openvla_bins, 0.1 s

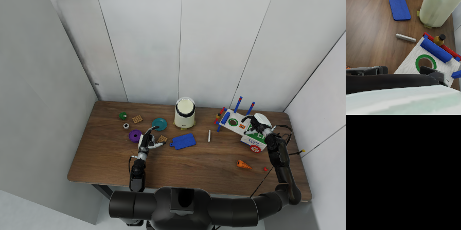R 412 69 1172, -65 36 67, -6 -90 42, 58, tips -44 115 172, -43 198 164, -32 123 99, -54 126 97, -74 129 93. L -72 116 1173, 92 -40 -3, -32 -78 54, 96, tips 14 94 183, 13 214 172, 16 127 110, 35 129 106, 53 131 102. Camera 1165, 0 -57 -82

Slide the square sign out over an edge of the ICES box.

138 127 131 123 140 122 148 128 128 128 128 128 128 128 128 128 128 128 128 128 128 128 128 128 128 128 128 128 255 128 128 128 128 128 128 128 128 128 128 128 128 128 128 128
